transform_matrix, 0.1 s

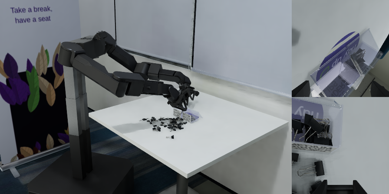R 619 8 107, 51 41 -76, 83 -46 30, 24. L 598 263 58, 40 -72 -56, 62 -24 75, 60. Camera 987 -1670 802, -32 88 -34, 94 34 0
right matrix: 0.226 0.833 0.505 0.619 0.786 -0.462 0.411 0.008 0.576 0.305 -0.759 0.107; gripper: 0.024
left matrix: 0.677 0.616 0.402 0.598 0.648 -0.240 -0.723 0.263 -0.348 0.750 -0.562 0.058; gripper: 0.060

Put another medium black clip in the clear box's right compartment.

right matrix: 0.183 0.838 0.514 0.612 0.798 -0.432 0.420 0.034 0.574 0.333 -0.748 0.103; gripper: 0.019
left matrix: 0.677 0.616 0.403 0.598 0.649 -0.240 -0.722 0.264 -0.348 0.750 -0.562 0.058; gripper: 0.061
